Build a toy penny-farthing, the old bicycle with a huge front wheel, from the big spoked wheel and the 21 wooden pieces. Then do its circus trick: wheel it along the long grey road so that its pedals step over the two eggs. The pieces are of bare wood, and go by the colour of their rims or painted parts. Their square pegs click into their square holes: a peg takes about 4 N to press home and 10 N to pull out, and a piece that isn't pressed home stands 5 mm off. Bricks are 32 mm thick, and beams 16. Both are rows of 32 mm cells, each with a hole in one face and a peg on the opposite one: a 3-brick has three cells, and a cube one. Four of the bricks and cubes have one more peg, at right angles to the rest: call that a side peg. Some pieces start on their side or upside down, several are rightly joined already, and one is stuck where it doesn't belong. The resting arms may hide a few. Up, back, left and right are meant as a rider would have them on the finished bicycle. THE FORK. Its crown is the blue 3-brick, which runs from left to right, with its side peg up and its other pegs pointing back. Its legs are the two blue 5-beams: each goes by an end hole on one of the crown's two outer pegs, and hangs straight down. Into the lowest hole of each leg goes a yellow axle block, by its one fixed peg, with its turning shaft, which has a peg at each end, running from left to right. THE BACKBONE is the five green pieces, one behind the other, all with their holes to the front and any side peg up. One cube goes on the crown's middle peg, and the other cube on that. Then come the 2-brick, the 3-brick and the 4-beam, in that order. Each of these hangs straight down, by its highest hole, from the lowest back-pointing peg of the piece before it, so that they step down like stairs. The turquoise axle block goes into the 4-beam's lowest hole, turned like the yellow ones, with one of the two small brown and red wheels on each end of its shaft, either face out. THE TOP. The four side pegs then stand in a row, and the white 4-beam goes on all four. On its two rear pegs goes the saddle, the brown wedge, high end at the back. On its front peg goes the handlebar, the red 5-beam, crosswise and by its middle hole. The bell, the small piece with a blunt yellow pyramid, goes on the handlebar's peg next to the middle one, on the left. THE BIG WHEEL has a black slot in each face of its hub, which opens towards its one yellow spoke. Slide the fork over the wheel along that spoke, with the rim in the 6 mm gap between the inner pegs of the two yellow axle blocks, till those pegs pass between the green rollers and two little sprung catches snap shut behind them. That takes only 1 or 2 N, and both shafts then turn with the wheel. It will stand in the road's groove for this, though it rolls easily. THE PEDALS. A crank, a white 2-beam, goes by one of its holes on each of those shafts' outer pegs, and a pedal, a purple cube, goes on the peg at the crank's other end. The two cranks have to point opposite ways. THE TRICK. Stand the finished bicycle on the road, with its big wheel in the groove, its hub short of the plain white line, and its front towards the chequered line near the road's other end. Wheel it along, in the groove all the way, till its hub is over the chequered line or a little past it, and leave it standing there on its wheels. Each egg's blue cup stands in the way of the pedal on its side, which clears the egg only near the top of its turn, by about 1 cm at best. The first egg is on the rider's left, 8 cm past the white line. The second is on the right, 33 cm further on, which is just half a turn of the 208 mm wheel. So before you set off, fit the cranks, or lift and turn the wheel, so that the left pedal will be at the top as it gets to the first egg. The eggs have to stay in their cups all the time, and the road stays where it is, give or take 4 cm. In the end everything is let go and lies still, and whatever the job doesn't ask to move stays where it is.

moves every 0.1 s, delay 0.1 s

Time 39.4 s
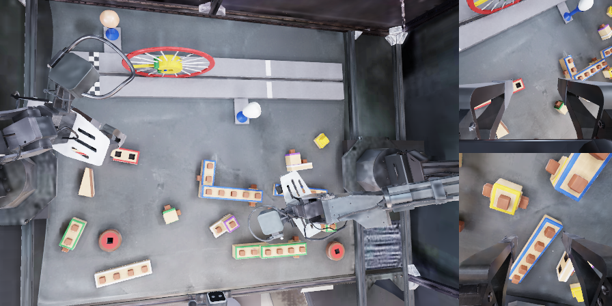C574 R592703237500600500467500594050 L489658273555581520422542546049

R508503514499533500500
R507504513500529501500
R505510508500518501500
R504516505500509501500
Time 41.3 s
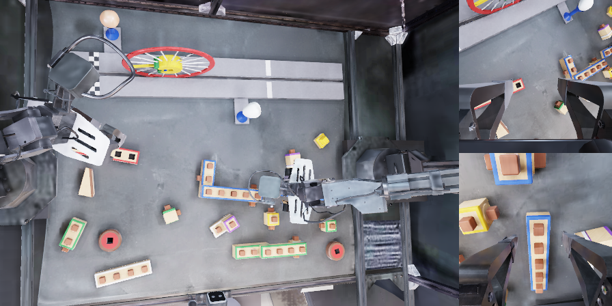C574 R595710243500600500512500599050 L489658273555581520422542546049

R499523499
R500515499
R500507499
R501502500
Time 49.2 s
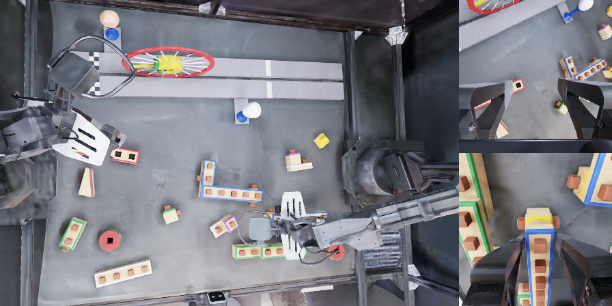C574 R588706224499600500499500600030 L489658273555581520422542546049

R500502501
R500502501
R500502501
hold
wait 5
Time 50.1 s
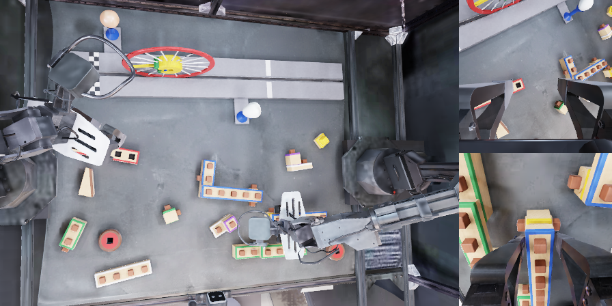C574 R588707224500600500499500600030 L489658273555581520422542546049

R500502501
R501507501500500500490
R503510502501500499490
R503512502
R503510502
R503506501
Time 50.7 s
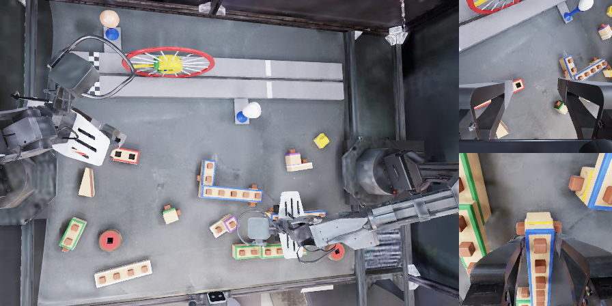C574 R588709224499600500498500600031 L489658273555581520422542546049

R502506501
R502506501
R500499501
R498492499500500500490
R499493500
R497494499
R495494498
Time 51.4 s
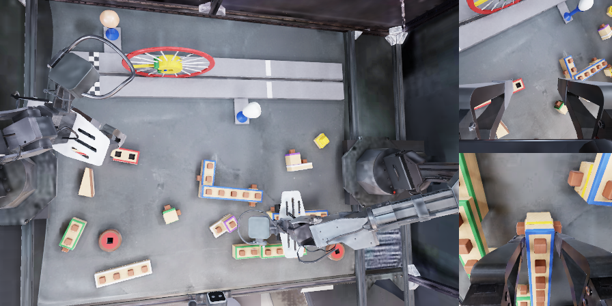C574 R589709224502600501498499600031 L489658273555581520422542546049

R495494498
R495494498
R495494498
R496495498
R497496499
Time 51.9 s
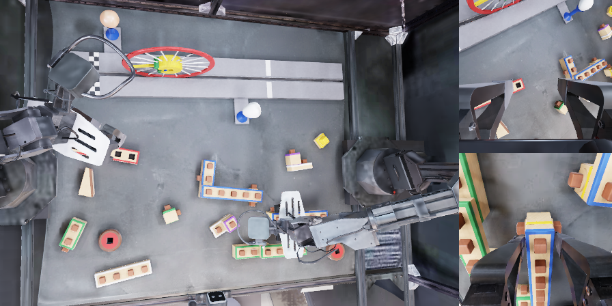C574 R589708224501600500498500600031 L489658273555581520422542546049

R498497499
R499498500
hold
hold
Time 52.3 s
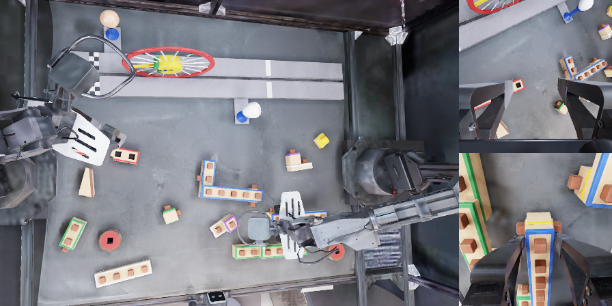C574 R588707224500600500498500600031 L489658273555581520422542546049

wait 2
R502501500500500505490 L497508500503506504500
R503501500501500510490 L495516499506512507500
R505503500501500512490 L491528498509519512500
R509505499502498512490 L488536497511524515500
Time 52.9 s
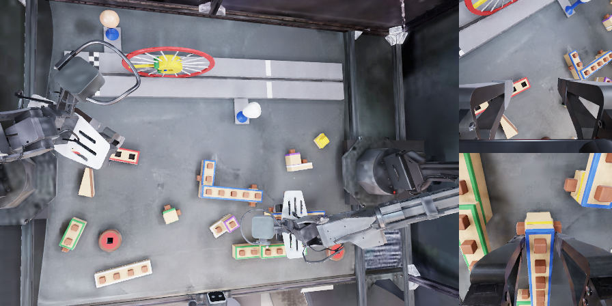C574 R587706224492600500500500600031 L488661272553583519425535556049

R509505499502498512490 L486540497511528517500
R509505498502498513490 L485542496511530517500
R507505499501498508490 L485542496509531518500
R506505500501498503490 L486541495507531519500
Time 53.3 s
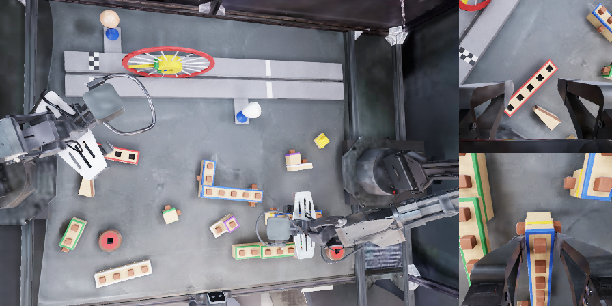C574 R589707224477597501500499600031 L484673272542589515442514580049

R505506502501499500514 L486541495505531520500
R504505501501500499513 L485540495503532520500
R504505501501500499510 L485539495501531519500
R505505500 L486537495499529519500
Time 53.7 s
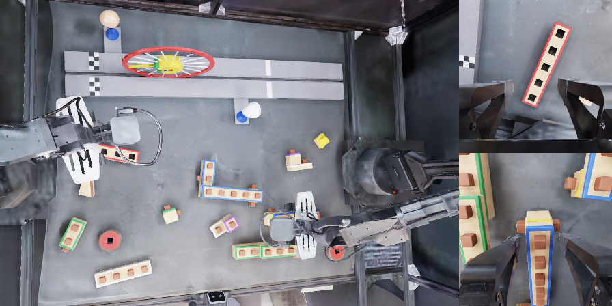C574 R589706224474596500498499600041 L479688270524597508478497597049

R508492500501499499500 L487534495498525517500
R510478499501498499500 L489531495497522515500
R514473499505485499508 L492527496497513509500
R517474498510472499508 L495525497498506505500
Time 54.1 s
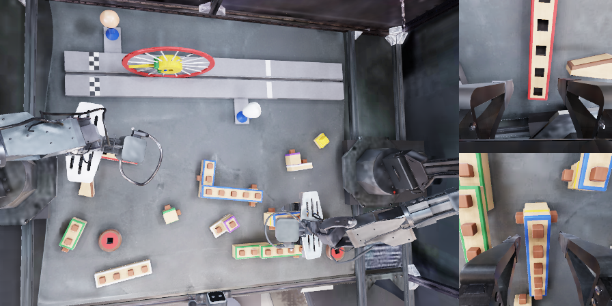C574 R592703225475597502495497600043 L475701269503600501514499599049

R517482498512465500505 L497515498
R515489498513462500500 L497507498
R516495500513462499500 L497502498
R517498501514462499500 L497502498
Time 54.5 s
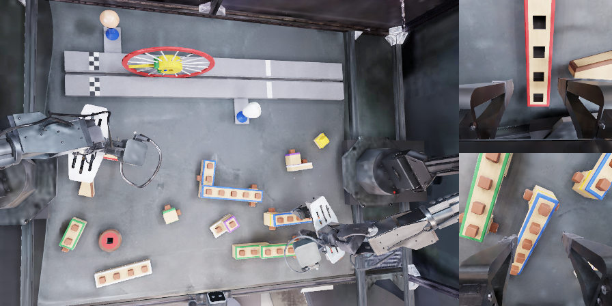C574 R598697224473596504454484587049 L474706269500600500517500599049

R517499501514462499500 L498501498
R516499501514462499500 L497501498
R516498501515462499500 L498501498
R516499501515462499500
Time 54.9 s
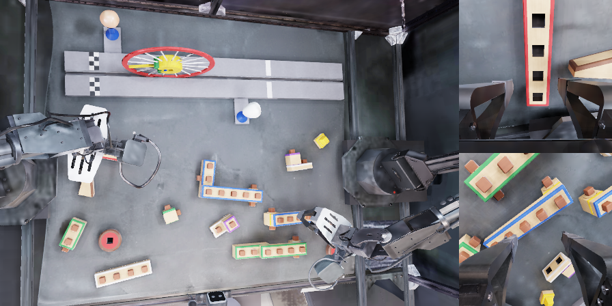C574 R603695224471595506419472551049 L474706269500600500517500599049

R517499501515462498500
R517499501515462498500
R517499501515463498500
R516500501515463499500
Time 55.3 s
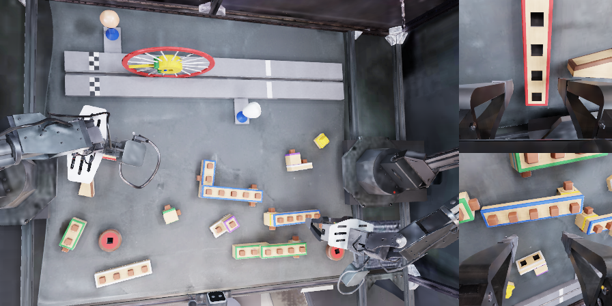C574 R608694224468594508406467508049 L474706269500600500517500599049

R516501502515462499500
R516500502515462499500
R516500502516463500500
R516500502516463500500
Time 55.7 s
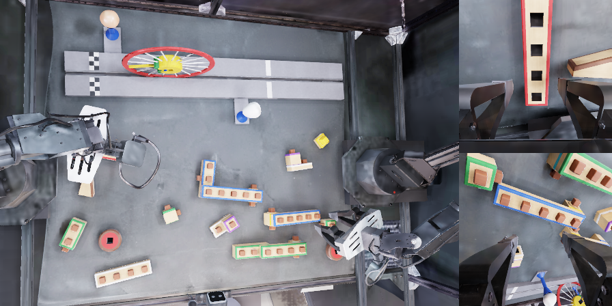C574 R614693224463593508417471452049 L474706269500600500517500599049

R516501502516462500500
R516501503516462501500
R516501503516462502500
R516502502516462503500
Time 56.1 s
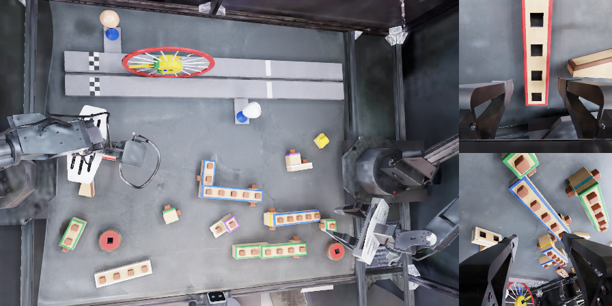C574 R620692224457590504452481415049 L474706269500600500517500599049

R510509503516463503500
R505515503516464504500
R494528503510477503500
R485539502506488501500
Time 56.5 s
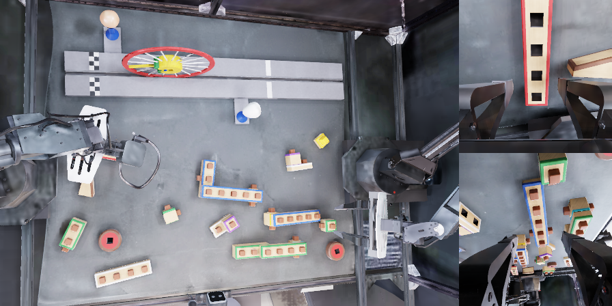C574 R623693224452588499491494401049 L474706269500600500517500599049

R483539504504496499500
R485534506504500499500
R493522505503500499500
R498513505503500498500
